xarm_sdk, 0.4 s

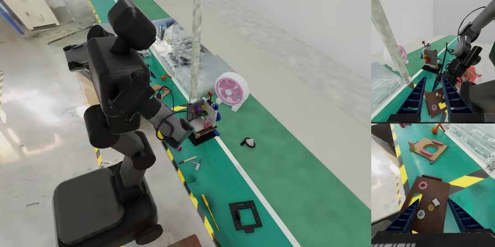R 206 150 26, 26 64 -73, 93 -38 0, 74. L 196 219 254, 49 -85 -21, -86 -50 2, 37. Camera -130 -892 1081, 31 62 -73, 90 -43 1
right.set_servo_cartesian([205.8, 150.3, 25.9, -179.9, -43.4, 67.8])
right.set_gripper_position(626)
left.set_servo_cartesian([195.9, 219.2, 253.8, 174.6, -78.0, -54.6])
left.set_gripper_position(315)

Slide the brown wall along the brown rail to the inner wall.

right.set_servo_cartesian([205.6, 152.4, 50.1, -180.1, -43.9, 68.1])
right.set_gripper_position(286)
left.set_servo_cartesian([196.0, 219.3, 254.1, 174.5, -77.9, -54.5])
left.set_gripper_position(325)
